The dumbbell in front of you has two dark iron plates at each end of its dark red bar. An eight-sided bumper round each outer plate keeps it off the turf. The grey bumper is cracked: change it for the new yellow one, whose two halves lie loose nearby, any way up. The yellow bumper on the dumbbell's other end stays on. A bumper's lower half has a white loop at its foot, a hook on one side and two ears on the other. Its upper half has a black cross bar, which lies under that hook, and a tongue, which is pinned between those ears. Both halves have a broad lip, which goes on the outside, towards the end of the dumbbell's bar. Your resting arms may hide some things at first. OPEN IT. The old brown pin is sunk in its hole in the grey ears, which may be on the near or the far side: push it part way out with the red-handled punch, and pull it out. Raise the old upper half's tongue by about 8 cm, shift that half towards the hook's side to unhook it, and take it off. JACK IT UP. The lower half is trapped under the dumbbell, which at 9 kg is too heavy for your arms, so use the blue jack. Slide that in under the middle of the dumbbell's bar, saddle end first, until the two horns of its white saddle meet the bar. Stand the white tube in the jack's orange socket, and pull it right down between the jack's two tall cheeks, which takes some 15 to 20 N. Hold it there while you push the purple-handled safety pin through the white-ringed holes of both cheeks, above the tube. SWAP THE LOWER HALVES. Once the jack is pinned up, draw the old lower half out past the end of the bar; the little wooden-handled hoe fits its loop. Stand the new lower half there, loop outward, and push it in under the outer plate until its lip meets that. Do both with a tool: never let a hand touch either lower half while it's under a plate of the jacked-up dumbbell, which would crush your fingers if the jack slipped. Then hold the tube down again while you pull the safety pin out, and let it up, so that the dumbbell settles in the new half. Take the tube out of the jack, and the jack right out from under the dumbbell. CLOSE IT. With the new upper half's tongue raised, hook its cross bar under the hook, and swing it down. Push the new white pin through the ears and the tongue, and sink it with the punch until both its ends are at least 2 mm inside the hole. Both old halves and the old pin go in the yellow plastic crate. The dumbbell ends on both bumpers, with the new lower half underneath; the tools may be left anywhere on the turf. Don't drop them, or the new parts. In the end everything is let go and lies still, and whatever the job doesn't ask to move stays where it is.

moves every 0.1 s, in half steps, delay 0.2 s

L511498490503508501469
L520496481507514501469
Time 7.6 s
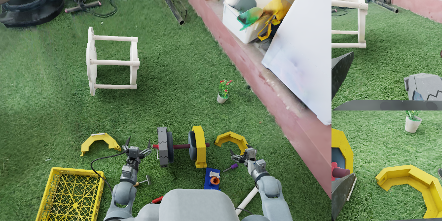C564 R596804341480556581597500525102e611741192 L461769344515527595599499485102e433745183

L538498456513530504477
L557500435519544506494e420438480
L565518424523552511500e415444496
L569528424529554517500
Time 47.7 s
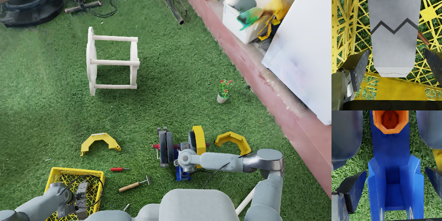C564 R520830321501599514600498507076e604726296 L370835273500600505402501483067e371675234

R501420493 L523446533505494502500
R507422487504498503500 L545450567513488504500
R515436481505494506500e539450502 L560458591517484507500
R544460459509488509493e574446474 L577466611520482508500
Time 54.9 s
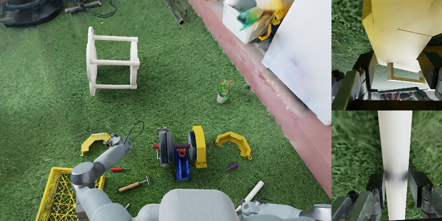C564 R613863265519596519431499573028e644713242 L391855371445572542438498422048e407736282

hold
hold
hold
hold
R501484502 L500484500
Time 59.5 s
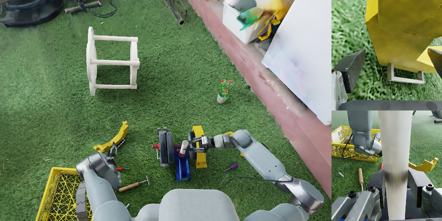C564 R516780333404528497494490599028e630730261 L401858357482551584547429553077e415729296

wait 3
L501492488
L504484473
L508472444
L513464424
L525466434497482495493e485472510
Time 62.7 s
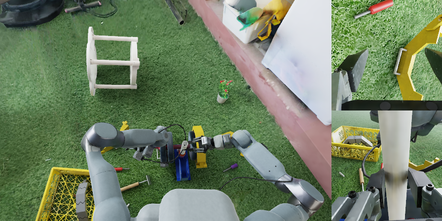C564 R515780332404528497494491599028e630730261 L440823335439579494424444532071e427699317

L539466502495452480500
L541466502494452479500e486464498
L544466502493452477500e486460498
L538462505493452477500
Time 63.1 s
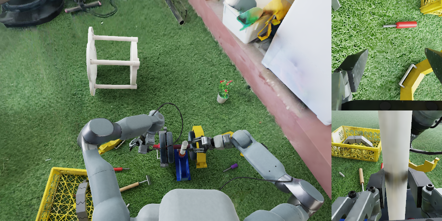C564 R515780332404528497494491599028e630730261 L451816333462587468408460501071e425691317

L538466501492452475500
L545464500491450473500
L548462498490450471500e455488478
L553458498490448467500e447492471
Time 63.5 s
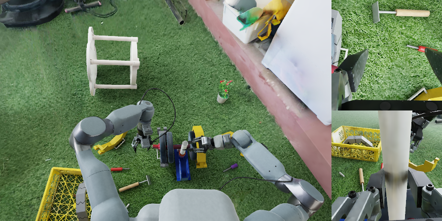C564 R515780332404528497494491599028e630730261 L461808332492588453408476470071e419686315

L553456498488446463500
L557456493486446460500
L562458489485448458500
L563456486486450455500
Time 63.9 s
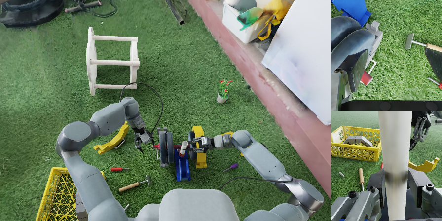C564 R515780332404528497494491599028e630730261 L471800332528582450419492441071e410685309

L563454486486450455500
L563454484487454453500e435546425
L562452482491458451500e444554425
L554458484492464457500
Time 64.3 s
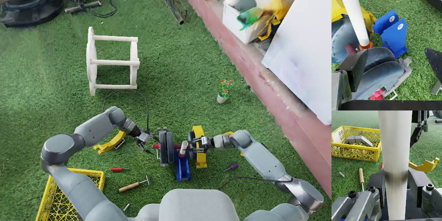C564 R515780332404528497494491599028e630730261 L485789332573558465451508413071e395690296

L547466483493472463500
L534476487495482473500
L519488488496490484500e489532470
L510492497499496494500e491524478
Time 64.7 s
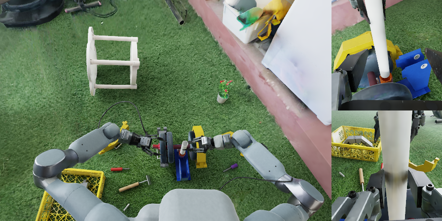C564 R515780332404528497494491599028e630730261 L496781330593532483477514404071e388698286

L504496498
hold
hold
hold
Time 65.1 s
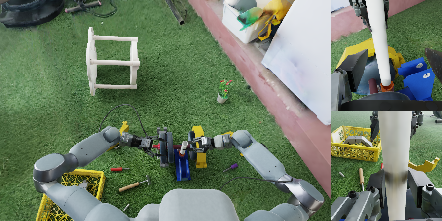C564 R515780332404528497494491599028e630730261 L497780329595528485481515403071e387701283

R503508496
R504518494503498501490
R504530496
R503534501
R502528504
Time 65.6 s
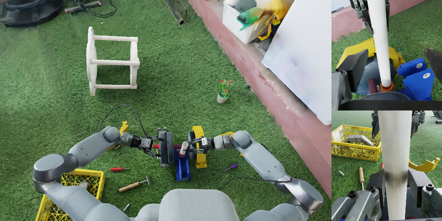C564 R516781332404527497493489599028e630731261 L497779329595528485481514403071e387701283

R501522502
R503510501
R502504499
hold
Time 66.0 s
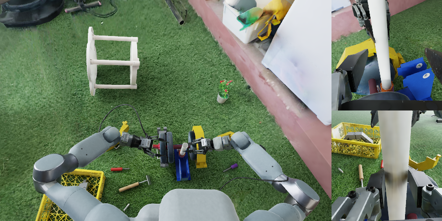C564 R516787332404527496493489599028e628733262 L497779329595528485481514403071e387701282

hold
R501518502
R502534504
R500552504
R502560508
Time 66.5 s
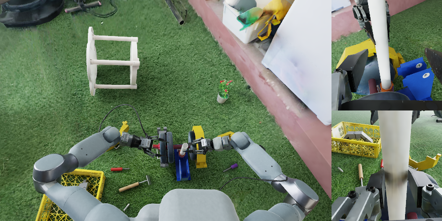C564 R516789332404527496493489599028e627734262 L497779329595528485481514403071e387701282

R501550506
R503536505
R502518504500500500530
R503506501500500500530
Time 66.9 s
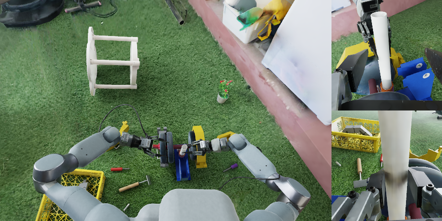C564 R516799333404527496493489599028e622738264 L497779329595528485481514403071e387701282

R502500499500500500526
R500500500500500500509
hold
hold
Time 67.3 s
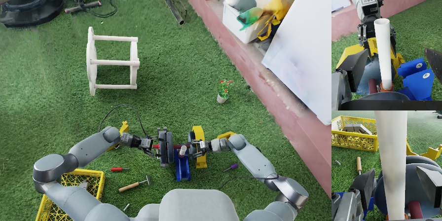C564 R516800333404527496493489599056e622738264 L497779329595528485481514403071e387701282

hold
R514496502 L513504500
R528492502 L526506503
R559484506 L557508502502500499500
R581478508 L578512503e522538513
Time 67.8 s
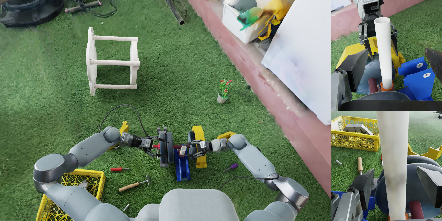C564 R517800333404527496492489599057e622738264 L498780330595528486481514403071e387702283

R602484507505492488513 L576510495502500499500e520544508
R611490502511482477513 L561508496
R622498501517480467509 L551510494
R627510494518480460500 L548510493
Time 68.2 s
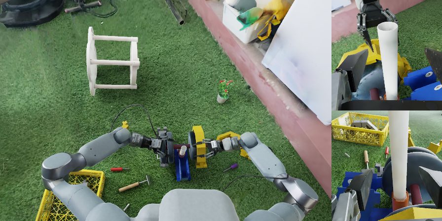C564 R534797332406532491487489598064e628732262 L511783330595529487482516403071e391708286

R622528485515482454500 L546510493
R613540483516486452500 L543510492e517530503
R605556478512492453500 L534508492e513528498
R598562477510496457500 L524504494
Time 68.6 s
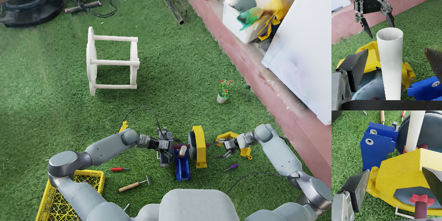C564 R560803329422561484469485594069e636721262 L520785329595529487482516403071e394711288

R594572477504498460500 L513500500500500500460
R593576475503498462500 L504500500500500500460
R592578478502498468500 L503498501500500500460
R592578478499500471500 L504498503500500500460
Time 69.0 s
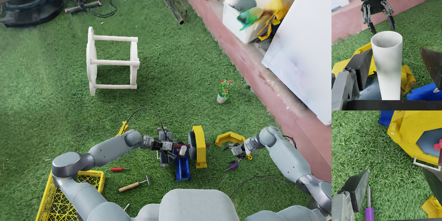C564 R581817325446583486462490592069e640715257 L524786328595529487482515403050e396715288

R579568483499502476500 L503498501500500500471
R562556484500500482500 L503498501500500500473e501512493
R539536493499500489500 L503498501500500500473e500514491
R524522494499500494500 L503498501501500497473
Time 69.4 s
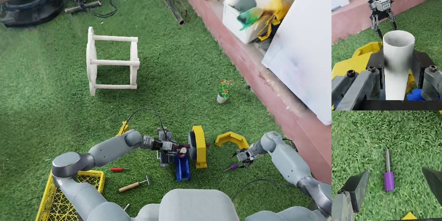C564 R599832321464592486460498592069e640716256 L524786328595529487482515403028e396715288

R511510499
R503504501
hold
hold
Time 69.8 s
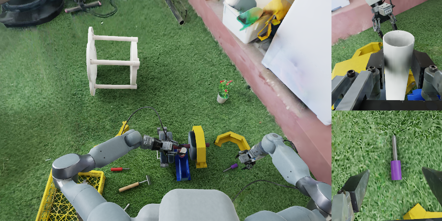C564 R603836320468594486460500591069e639717257 L524786328595529487482516403028e396716287

hold
R502518504500500500474 L503502485507500501490
R505534506500500500474 L502506470512500501490
R513564509500500500482 L501514445521500501490
R520586512500500500495 L504520428530500501490
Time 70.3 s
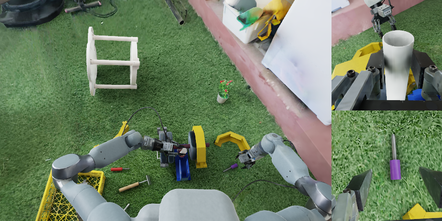C564 R604838321468594486459500591055e638718258 L525787327595529488482519404028e395716286

R513582503 L505526421530500502490
R505566497 L504530424529498503490e475514446
R497554495 L503536427529498503490e479520446
R489548492 L501538428530498502490
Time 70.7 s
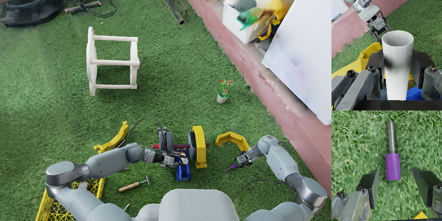C564 R605851323468594486458499591044e632726263 L526790316595532494481537409028e391716280

R491536491 L501544432529500503490
R495524494 L500546435529500503490
R499512498500500500460 L499554440527500504490
R500504500500500500460 L494558445523500506490
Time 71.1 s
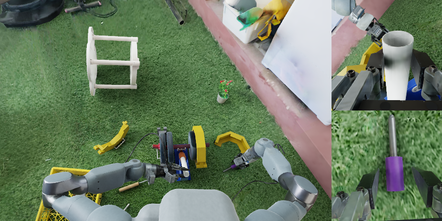C564 R603861322468594486459499591044e627731265 L527797302594534502481557420028e388720270

R502500499500500500468 L493560450520500508490
R502500499500500500479 L490568449518502509490
R502500499500500500479 L488568450515502508490
R502500499500500500478 L487566453513502509490e507526474
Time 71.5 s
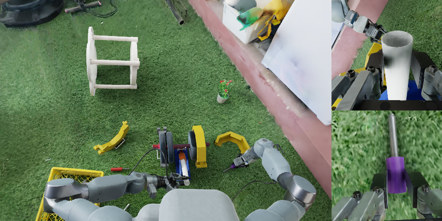C564 R603862322468594486459499591022e627732266 L528806292593534510480573435029e388725265

L486568455512502510490e507526474
L485568458512500510490
L485570458513500509490
L485570461513502509490
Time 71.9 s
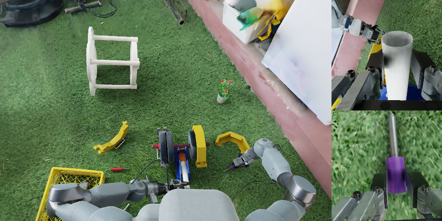C564 R603862322468594486459499591022e627732266 L529813287593533515480581445029e390730262

L485562465509502509490
L483552471505502509490
L482542478500502509490
L483536480497502508490
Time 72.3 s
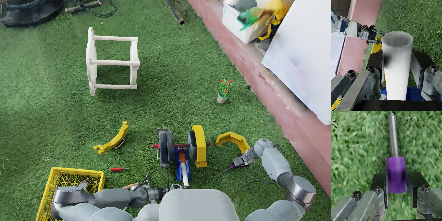C564 R603862322468594486459499591022e627732266 L529819283593532518479586454028e392734260

L483534480496502509490
L481534480496502509490
L481534480496502509490
L483534480496502509490
L483534480497502508490
L483534480497502508490
R500484500 L481534480496502509490
R497470499 L481534480496502509490
R477442494498506510490 L483534480496502509490
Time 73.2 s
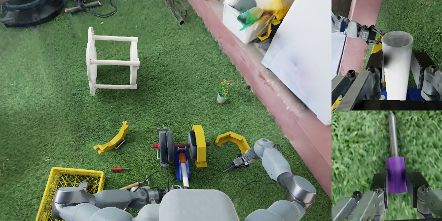C564 R603862321468594486459500591022e627731265 L529820283593532519480587455028e393734260

R453424490500508522490 L481534480496502509490
R431412479501512533490 L481534480496502509490
R411410467500514540490 L483534480497502508490
R402410462501512538490 L483534480497502508490
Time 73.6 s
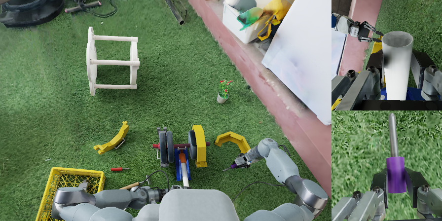C564 R598849319458590488464496593022e634725260 L529820283593532519480587455028e393734260

R400408463504514534490 L481534480496502509490
R395408466507512528490 L481534480496502509490
R394410464507510523490 L481534480496502509490
R384414474508512525490 L481534480496502511490
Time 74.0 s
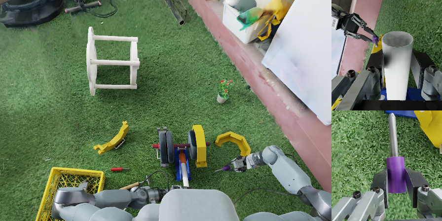C564 R580832313436577495477487597022e641718248 L529820283593531519480587455028e393734260

R383420481510512524490e512480458 L481534480498502510490
R394446491509512522490e501504470 L481534480497502508490
R408464504506512521490 L481534480496502509490
R437484503502506513490 L481534480496502509490
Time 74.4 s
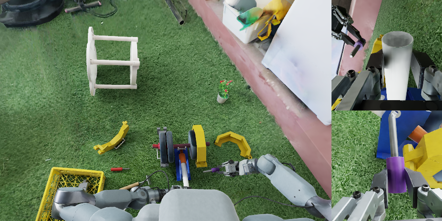C564 R559816308425566507489478597022e645711240 L529820283593532519480587455028e393734260

R458490501 L481534480496502509490
R479494502 L481534480496502509490
R488496504 L481534480496502509490
R495498503 L481534480497502508490
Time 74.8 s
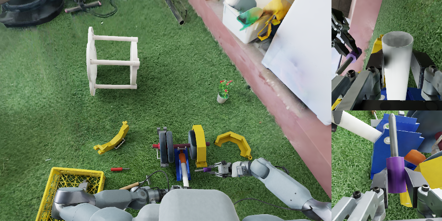C564 R549813308421560511495476597022e644714239 L529820283593532519480587455028e393734260

R495498503 L481534480497502508490
R495498503 L481534480496502509490
R495498503 L481534480496502511490
R495496503 L481534480496502511490
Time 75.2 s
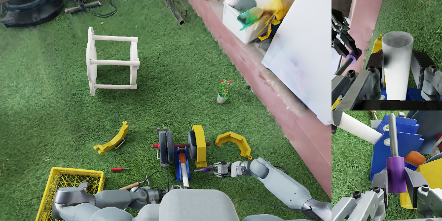C564 R548813308421560511495476597022e644714239 L529820283593531519480587455028e393735260

R495496503 L481534480496502509490
R497498504 L481534480497502508490
R497498504 L481534480497504508490
R497498504 L481534480497504508490
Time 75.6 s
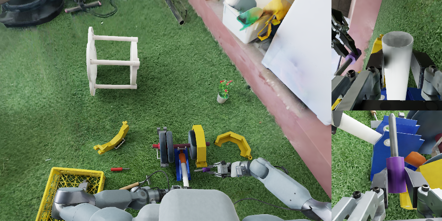C564 R548813308421560511495476597022e644714239 L529820283593532519480587454028e393735260

R496498502 L481534480496502509490
R496498502 L481534480496502509490
R497498504 L481534480496502509490
R497498504 L481534480496502509490
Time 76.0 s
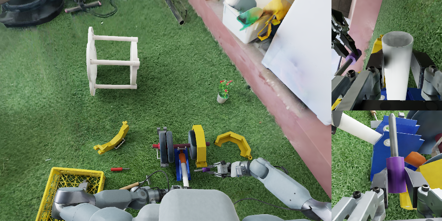C564 R548813308421560511495476597022e644714239 L529820283593531519480587455028e393735260

R499498503 L481534480498502510490
L481534480498502510490
L481534480496502509490
L481534480496502509490
L481534480496502509490
L481534480496502509490
L481534480496502509490
L481534480497502508490
L481534480497502508490
L481534480496502511490
L481534480496502511490
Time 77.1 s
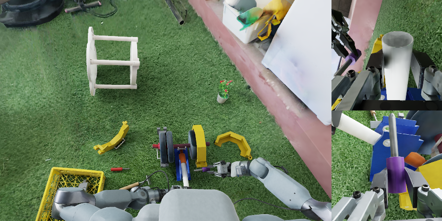C564 R548813309421560511495476597022e644714239 L529820283593531519480587454028e393735260

L481534480496504509490
L481534480497504508490
L481534480497502508490
L481534480497502508490
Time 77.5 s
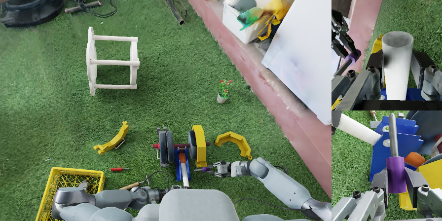C564 R548813309421560511495476597022e644714239 L529820283593532519480587454028e393735260

L481534480496502509490
L481534480496502509490
L481534480496502511490
R500506500501502493490 L481534480496502511490
R501514502502504486490 L481534480497502508490
R498526501503508471490 L481534480497502508490
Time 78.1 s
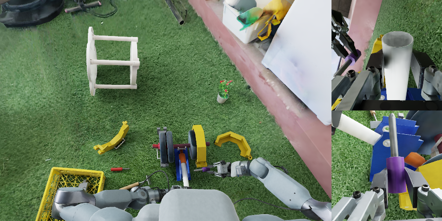C564 R548814309421561511495476597022e644714239 L529820283593532519480587454028e393735260

R499538498503510458490 L481534480497502508490
R490536494503508458490 L481534480496502509490
R487532497503506462490 L481534480496502509490
R481520498503504476490 L481534480496502509490
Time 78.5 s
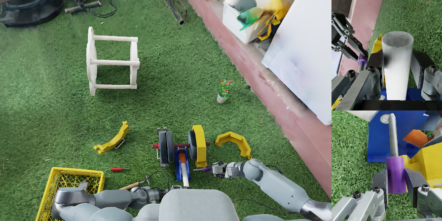C564 R550821310440578517496475597022e644714239 L529820283593531519480587455028e393735260

R479510497502502486490 L481534480496502509490
R480506497501502493490 L481534480496502509490
R476500497 L481534480498502510490
R476500497 L481534480498504510490
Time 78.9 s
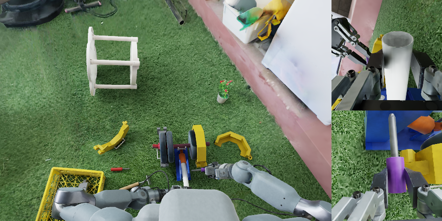C564 R547825310454586520495474597022e642719241 L529820283593531519480587454028e393735260

R476500497 L481534480496504509490
R481500498 L481534480496502509490
R486500498 L481534480496502509490
R492500502 L481534480497502508490
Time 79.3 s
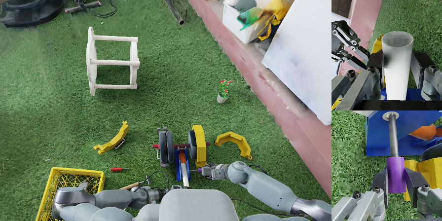C564 R543825310454587520495475597022e640721242 L529820283593531519480587455028e393735260

L481534480497502508490
L481534480496502509490
L481534480496502511490
L481534480496502511490
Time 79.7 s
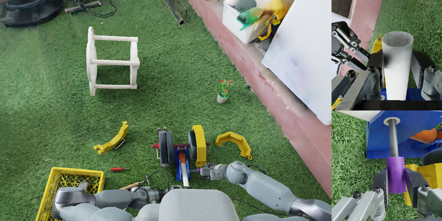C564 R542825309454587520495475597022e640722242 L529820283593531519480587455028e393735260

L481534480497502508490
L479534481497502508490
L479534481496502509490
L481534480496502509490
L481534480496502509490
